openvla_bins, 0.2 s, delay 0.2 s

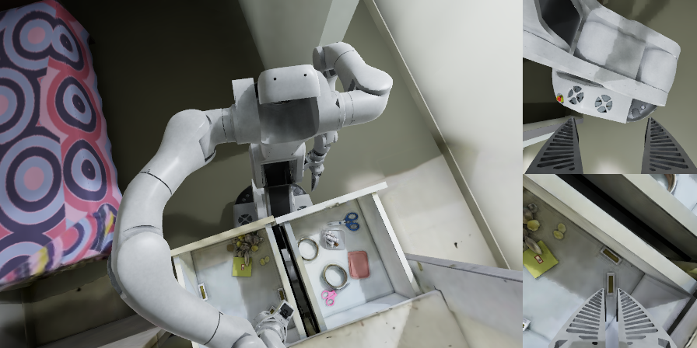R 33 492 837, 7 31 95, 79 57 -25, 19. L 249 36 1351, -9 59 80, -43 -75 50, 119. Base. Camera 1055, 0 -23 -97

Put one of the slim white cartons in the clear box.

128 132 134 128 128 128 40 128 128 128 128 128 128 252 128 128 128
